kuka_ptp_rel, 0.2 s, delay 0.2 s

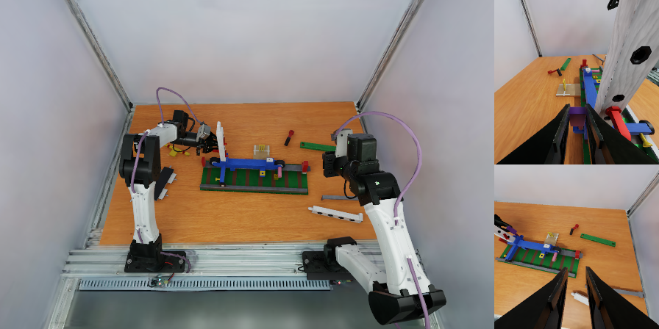R joints 8 50 62 -52 -1 0, 263 -267 278, 75 12 -65, 14 -99 -1, 24. L joints -6 129 90 -36 78 76, 426 95 117, -4 -98 -20, -100 5 -3, 21. Camera -173 -9 944, 52 0 -85, 0 -100 0

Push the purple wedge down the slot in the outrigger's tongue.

R: GRIP(24.2)
L: PTP_REL {A1 -0.05, A2 0.01, A3 0.49, A4 -0.69, A5 -0.37, A6 0.14}
L: GRIP(9.4)
